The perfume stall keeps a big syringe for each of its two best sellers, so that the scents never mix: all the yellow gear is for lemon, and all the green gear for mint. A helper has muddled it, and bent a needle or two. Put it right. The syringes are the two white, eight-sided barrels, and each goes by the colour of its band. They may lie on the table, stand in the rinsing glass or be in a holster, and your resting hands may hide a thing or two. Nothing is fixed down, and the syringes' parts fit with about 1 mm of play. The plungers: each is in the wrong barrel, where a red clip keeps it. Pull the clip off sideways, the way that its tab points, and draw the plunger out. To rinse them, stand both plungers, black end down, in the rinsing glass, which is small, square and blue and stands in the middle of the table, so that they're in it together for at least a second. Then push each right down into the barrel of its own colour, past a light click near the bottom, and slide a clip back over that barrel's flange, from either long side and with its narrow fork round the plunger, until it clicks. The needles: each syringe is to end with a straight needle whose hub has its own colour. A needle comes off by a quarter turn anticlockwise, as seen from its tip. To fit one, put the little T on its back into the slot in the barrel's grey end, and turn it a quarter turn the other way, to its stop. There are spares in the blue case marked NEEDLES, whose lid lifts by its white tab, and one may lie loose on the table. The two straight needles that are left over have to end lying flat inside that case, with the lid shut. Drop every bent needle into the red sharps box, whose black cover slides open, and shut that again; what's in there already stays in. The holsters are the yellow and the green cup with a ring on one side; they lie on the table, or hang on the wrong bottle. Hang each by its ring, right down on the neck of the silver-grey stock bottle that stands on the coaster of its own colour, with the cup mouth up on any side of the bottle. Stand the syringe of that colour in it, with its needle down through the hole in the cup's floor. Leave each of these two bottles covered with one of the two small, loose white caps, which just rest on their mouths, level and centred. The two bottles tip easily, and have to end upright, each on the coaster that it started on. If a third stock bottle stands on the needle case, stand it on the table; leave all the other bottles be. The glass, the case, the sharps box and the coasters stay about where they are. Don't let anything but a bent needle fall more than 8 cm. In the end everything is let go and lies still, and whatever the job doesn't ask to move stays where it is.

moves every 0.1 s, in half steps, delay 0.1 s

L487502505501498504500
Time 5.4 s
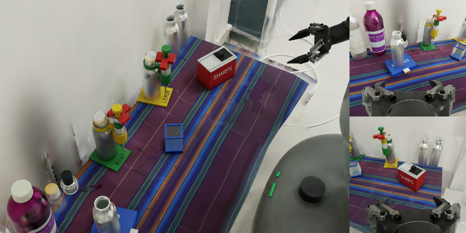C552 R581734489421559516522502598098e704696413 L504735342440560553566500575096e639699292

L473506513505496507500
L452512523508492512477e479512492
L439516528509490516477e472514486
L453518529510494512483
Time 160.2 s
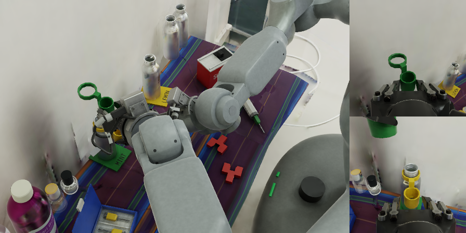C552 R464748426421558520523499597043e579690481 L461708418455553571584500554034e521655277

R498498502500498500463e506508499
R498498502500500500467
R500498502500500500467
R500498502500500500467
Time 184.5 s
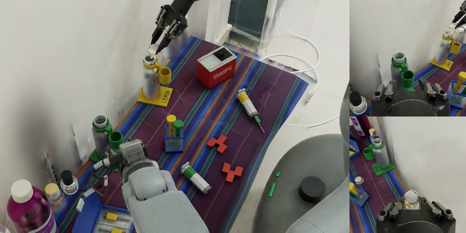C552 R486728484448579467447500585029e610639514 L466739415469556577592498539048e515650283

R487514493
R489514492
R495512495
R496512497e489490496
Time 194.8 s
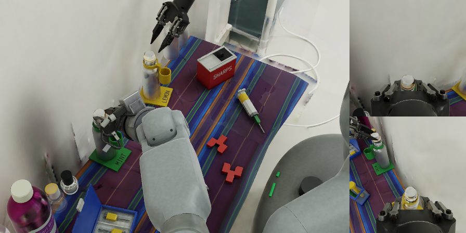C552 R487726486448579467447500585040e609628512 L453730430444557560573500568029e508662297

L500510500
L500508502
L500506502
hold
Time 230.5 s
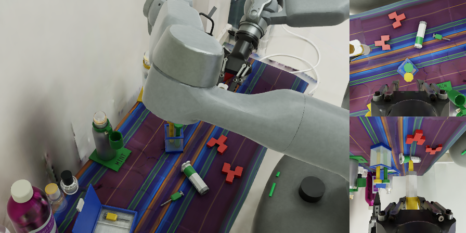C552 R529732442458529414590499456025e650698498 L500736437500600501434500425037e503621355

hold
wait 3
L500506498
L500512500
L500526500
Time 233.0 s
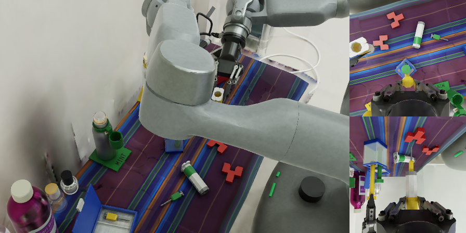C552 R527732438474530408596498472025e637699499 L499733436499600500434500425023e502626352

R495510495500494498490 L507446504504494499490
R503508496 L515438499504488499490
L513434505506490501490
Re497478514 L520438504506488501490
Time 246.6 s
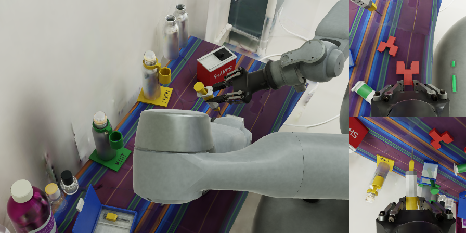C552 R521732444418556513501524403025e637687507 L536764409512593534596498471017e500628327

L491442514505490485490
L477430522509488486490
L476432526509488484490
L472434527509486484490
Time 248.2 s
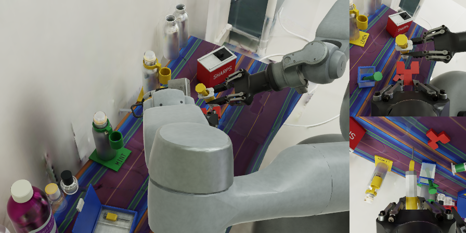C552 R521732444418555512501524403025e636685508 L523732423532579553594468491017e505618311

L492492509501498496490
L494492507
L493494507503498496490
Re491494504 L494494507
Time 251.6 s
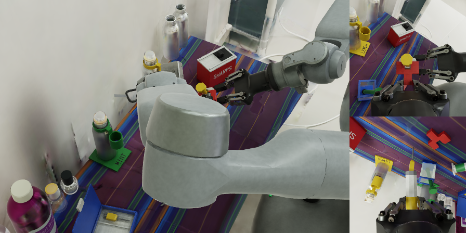C552 R521732444418555513501524403025e635684509 L522728433533577554593464493017e504615321

L500496510
L498498510
L498498512
L498498508
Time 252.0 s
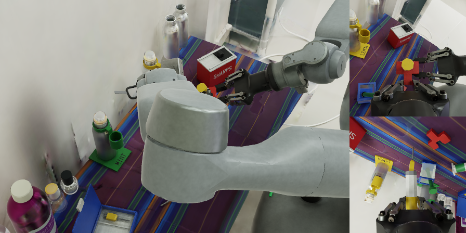C552 R521732444418555513501524403025e635684509 L522728435533577554593464493017e504615322

hold
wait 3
L500498502502500500514
L500498502502500500512
L500498502502502500511
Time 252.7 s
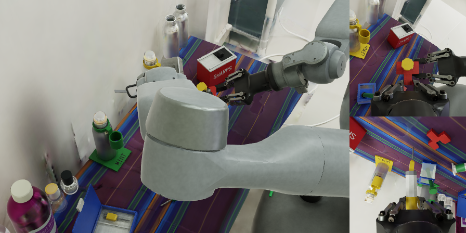C552 R521732444418555512501524403025e635684509 L522727436533577554593464493022e504615323

L501502496
L500504498
L501504496
L501504496
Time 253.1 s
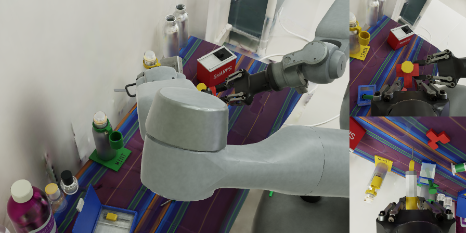C552 R521732444418555512501524403025e635684509 L521727436534577555593465492029e504615322

L499498494
L498494491
L491484482
L489476473
L488470471
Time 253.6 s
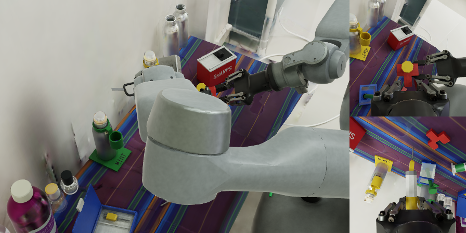C552 R521732444418555512501524403025e635684509 L520724435534577555593465492029e505614320

L488470471
R494490507499504504490 L494484480
R487478516499508506490 L498498489e507480506
R476462528498512512490 L504504493e505480513
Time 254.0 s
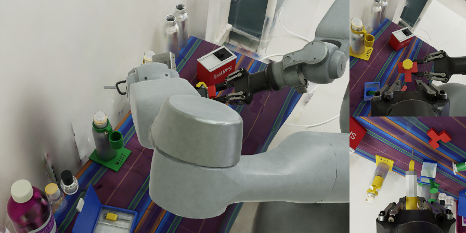C552 R521731445417554514499524403025e635684508 L518719431533576555593465492029e507611316

R466448536494516517490 L503504495
R470456535495514515490 L503504495
R468460536497514516490 L505502495
R464458546496516518490 L505502497
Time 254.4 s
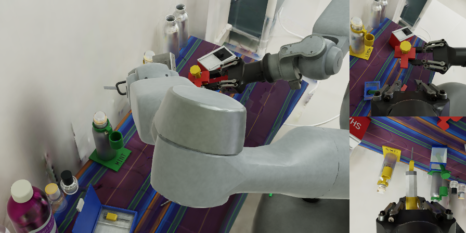C552 R516723451414547520488520403025e634684508 L518720431533577555593465492029e507609318

R462454547494516517490 L503502496
R459458551494518517490 L503504496e504488509
R454462554496520520490e491524486 L503504496e504486511
R457468550496518518490e491528484 L501504494
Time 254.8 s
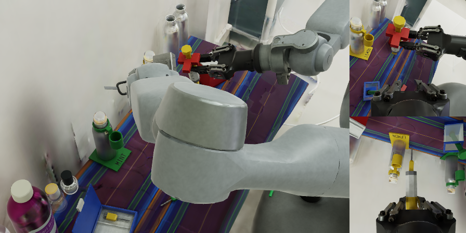C552 R508715460412537529475514404025e632685508 L518720431534577555593465492029e508608318

R459478551494518517490 L501502494
R459482551494516517490 L501502496
R464492546495514513490 L501502496
R472492537498510510490 L503502496
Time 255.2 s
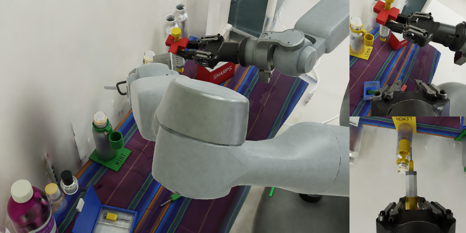C552 R500711469412527538463507408025e630690505 L518720431534577555593465492029e508607319

R478494530498508508490 L501502496
R481498525499508506490e497524485 L501502496
R483498521499506506490e499526484 L501502496
R487500516499506506490 L501502496e503490507
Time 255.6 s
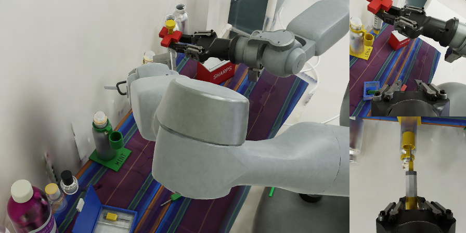C552 R496710474413523542457504410025e629692503 L518720431534577555593465492029e508607319

R489496516499506506490 L501502496e504490509
R489500512 L501502496
R491500513 L501502496
R491500513499504504490
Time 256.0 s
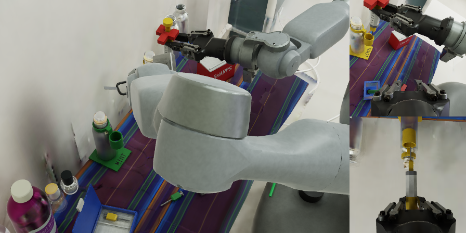C552 R494710476413522544455502411025e628695502 L518720431534577555593465492029e508606320

R491498513499504504490e500514490
R494498509
R496498507
R497498504
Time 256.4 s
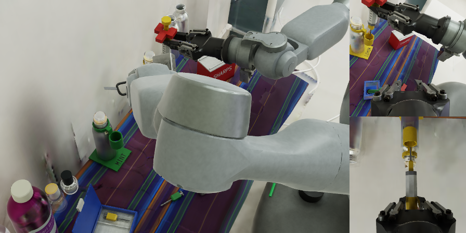C552 R493710478413520546453501412025e628696501 L518720430534577554593465492029e508606320

hold
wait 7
R500506502498502500490
R500510502
R500528502498504500490
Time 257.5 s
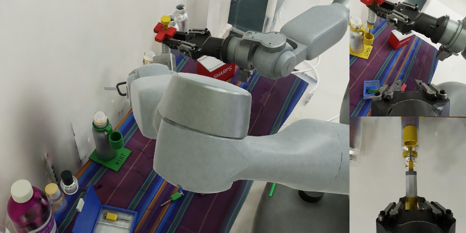C552 R493710478414520546453500412025e628697500 L518720430534577554593465492029e508606320

R498542502498504500490
R498556500
R498552500e508526479
R500540500e510524482
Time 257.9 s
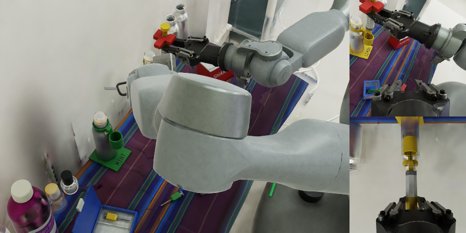C552 R492718479415521548451500413025e628699498 L518720430534577554593465492029e508606320

R500532502
R497524504
R500524502
R500520498
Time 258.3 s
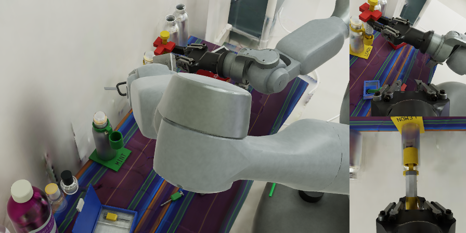C552 R492724479415521548451500413025e629702496 L518720430534577554593465492029e508606320

R500516498
R500514498
R500512498
R500514498
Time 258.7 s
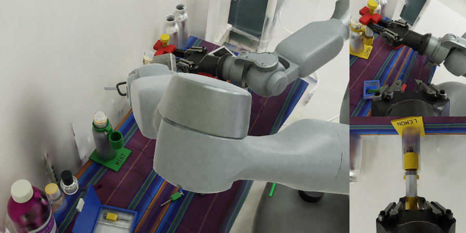C552 R492726479415521548451500413025e629703495 L518720430534577554593465492029e508606320

R500512498
R500512498
R501512496
R501510496
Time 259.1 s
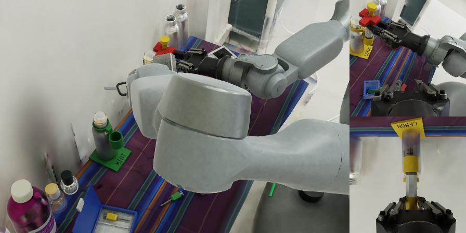C552 R492728479415521548451500413025e629703495 L518720430534577554593465492029e508606320

R500504498
hold
Re501508494
R500506498 L487504491500496502500
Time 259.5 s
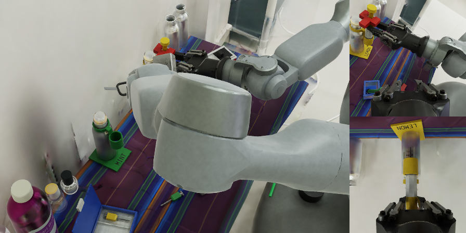C552 R492729479415521548451500413025e630704495 L518720430534577554593465492029e508606319

R500510500 L475508483497492504500
R500516500 L458512467497486505500
R500520500 L447514459497482505500
R500520498 L451514461497484505500
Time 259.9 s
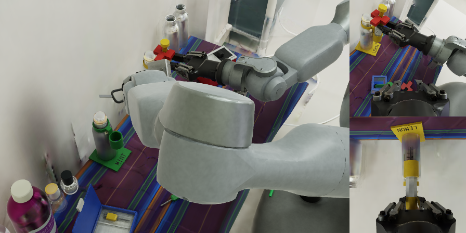C552 R492731479415521548451500413025e630705494 L512721426528578556594467499029e509606316

R500516498 L453514462497486505479
R500514498 L447514459497484505479e507516455
R500514498 L440518453497480505485e508520453
R500510498500500498514 L442516456497482505500
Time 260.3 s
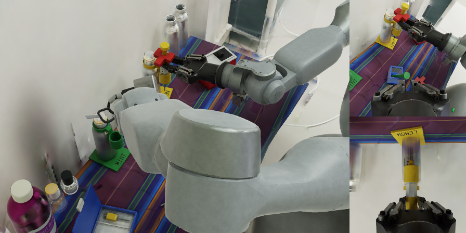C552 R492734479415521548451500413025e630706493 L501724418518580557595471511008e511607308

R501504496500500498512 L442516456494482507500
R501502496500500500510 L438516455494482507500
L464508474497488504500
R505502495 L461510472497488504500
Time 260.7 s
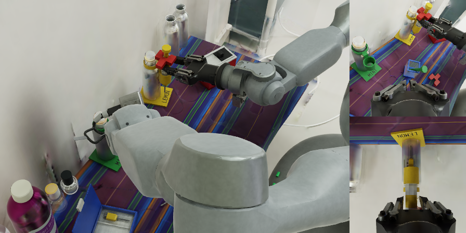C552 R492734479415521548451500413035e630706493 L490727409508582556594476523006e513609301

R509502494 L450512463495486503500
R514500493 L438518453493482505500
R523498488 L436514454494480507500
R532496484 L438514455495480505500
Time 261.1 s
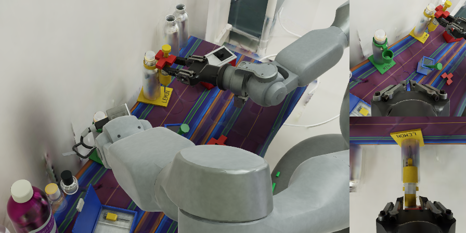C552 R493734478415521548451500413035e631706493 L481730402500584554592479533006e514610298

R537496479 L438516453495482505500
R537496479 L438516453493482505500
R537496479 L438516453493482505500
R537496479 L438514455493482505500
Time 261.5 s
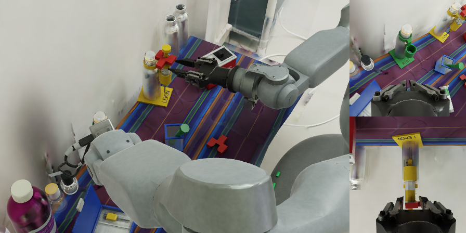C552 R500732474415521548451500413035e634706493 L469733393490586550588484545006e515611296

R525498487 L461510470496488501500
R511502494e514508491 L461510470496488501500
R504502501e511512488 L454514464493486503500
L451514459493484503500
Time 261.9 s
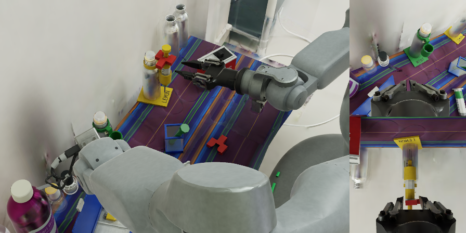C552 R504732472415521548451500413035e637706493 L460735387484587546584487553006e514612295

L461512470496488501500
L468510475496490501500
L474508478496492501500e495492515
L479506483498494502500e496488518
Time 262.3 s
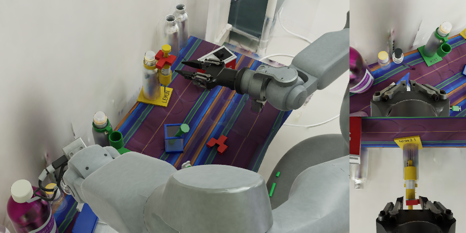C552 R504732473415521548451500413035e638707492 L453737381480589542579490560006e514613296

L480504486498496502500
Re506510489 L484502489498496502500
Re509512487 L487502491
L489504492498496500500
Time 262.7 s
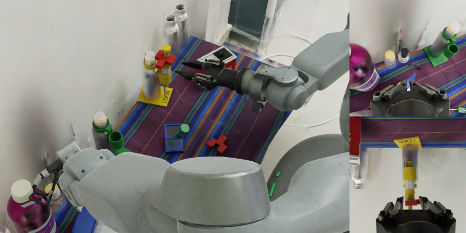C552 R504732472415521548451500413035e639707491 L450737379478589540578491562006e513611298

L490504490
L489504492498496502500e497490516
L489504492e496488518
L495500495
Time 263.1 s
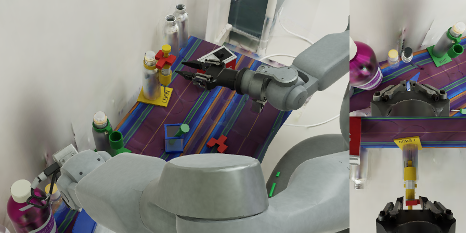C552 R504732472415521548451500413035e639708491 L448738377477589539576492564006e513611299

L496500497
hold
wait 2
R502504492499498496500 L495506503
R503506484498496491500 L494514507
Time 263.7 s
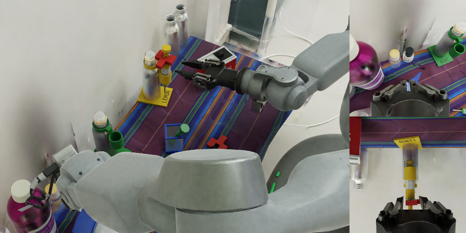C552 R504732472415522548451500413035e639708491 L448738377476589539576493564006e513610300

R506508471497490483500 L491526513
R508508461497484475500 L487534514
R511506455496482471500 L496534509
R513506454496482471500 L507530507
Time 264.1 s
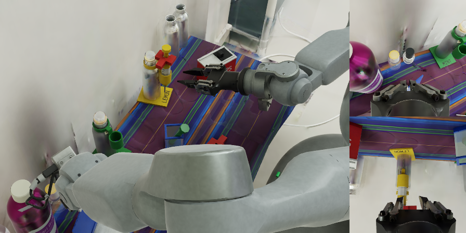C552 R505735465416536540459505409035e639707492 L446744379476589539576493564006e510613303

R512506451495482473500 L530520502
R512508451495482473500e482502498 L550514494
R510510451491484472506e475506495 L572516488
R507510446486486471506 L578518485
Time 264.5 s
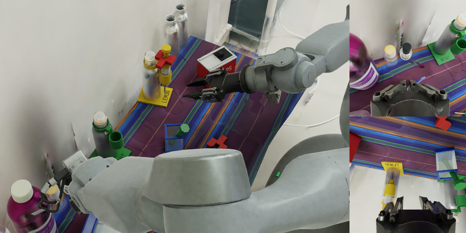C552 R509739455422556527473509404036e636706493 L451747379475589539576493565006e510614302

R500500469491494484505 L555514491e511512464
R498502469491496486500 L549522492e508522469
R508518453484492476500e449484510 L553532492
R500506469489494485500e452470523 L548530493
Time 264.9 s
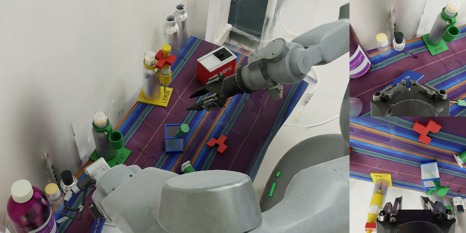C552 R510741446431570516481504402040e629707492 L461750377475589539576493565006e512616296

R501510474491496484500 L540538492
R512528460485496473500 L536550493
R500510469489498483500e453478511 L535542491
R493508472489504485500e442470513 L526538495e495528495
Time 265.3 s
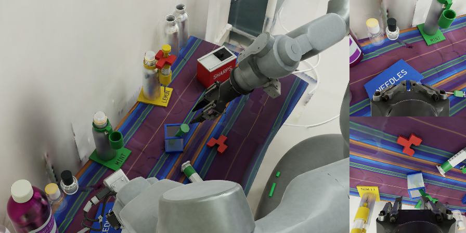C552 R511744438441580507484496401040e620704493 L469758375476589539576493564006e511620295

R507526465487506475500 L515542497e490536498
R503528454484510470500 L515544495
R497522453481514472500e426484483 L507532497
R495520454481516472500e427472489 L498520500
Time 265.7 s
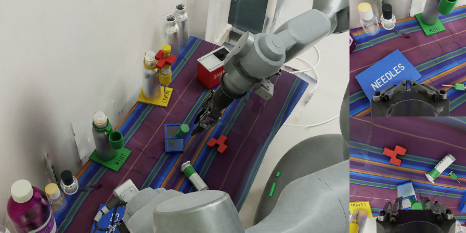C552 R513748430456590500478489403040e608701492 L473766375476589539576492564006e510625295

R499526463486516471500 L498514498
R499528463488520471500 L498506500
R497524465489524473500e426450493 L500504498
R495522473495524474500e423438497 L506494491
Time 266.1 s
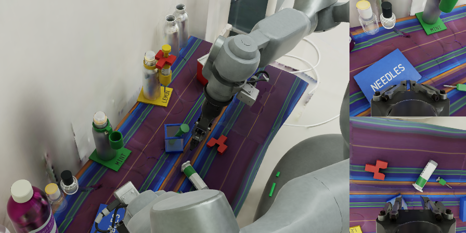C552 R513752421474596493462483409040e595696488 L472768375476589539576492564005e509626296

R498526477499526475500 L509482486
R498524479499524475500 L509468484
R500522480498520479500e449462481 L511464486
R496516489499518484500e458464487 L511468488e527494458
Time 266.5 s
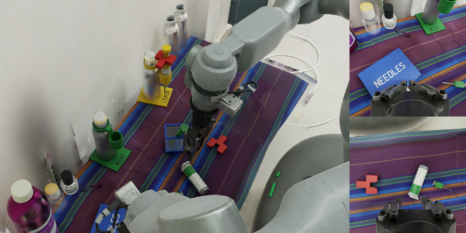C552 R512756415490599492444488418040e582688486 L473764372476589539576493564005e512624293

R500516490499518484500 L507484493e516504471
R498514487499518484500 L502494500
R498512487499514485500e468472485
R498510491500510490500e471464492
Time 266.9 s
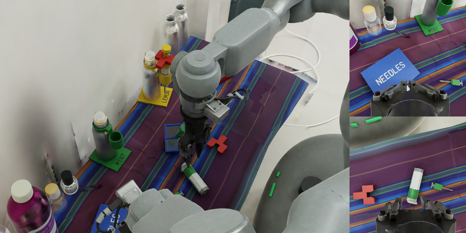C552 R512759412500600491434493425040e576683482 L474761371476589539576492564005e514624288

R498510500502510492500
R501512496500510492500
R501508494500510492500e477470491
R502508492500510490500e475460493
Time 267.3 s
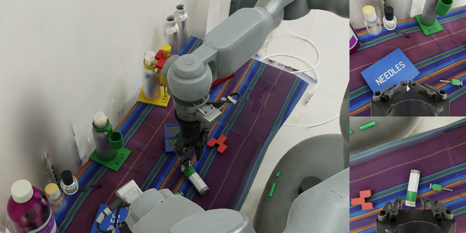C552 R512760410505599490428497430040e572679480 L475761371476589539576493564005e514624288

R498506502504506493500
R499508504
R501502504e495486503
R501500504e497486505
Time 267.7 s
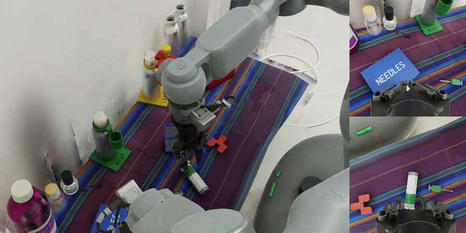C552 R512761409509599490426500433040e569675479 L475761371476589539576493564005e514624288

R501502506
R502502502
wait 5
R500506502500506500500
R500510502500510500500
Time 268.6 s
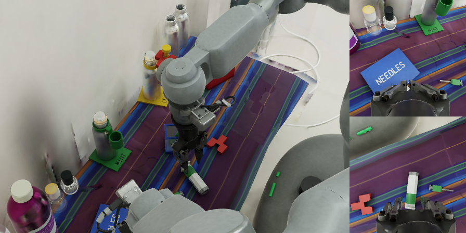C552 R512761409509599490425500433040e568673479 L475761371476589539576493564005e514624288

R500524502498514500500e497482505
R497532504498518500500e495480505
R500538512502516498500
R505540505502510498500
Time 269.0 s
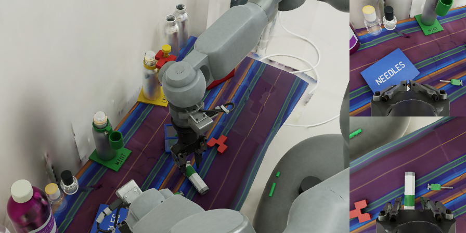C552 R511765408508599488419499441040e567672480 L475761371476589539576493564005e514624288

R504534501
R502526498e493490494
R500512500500500500460e492484498
R501504504502500500460
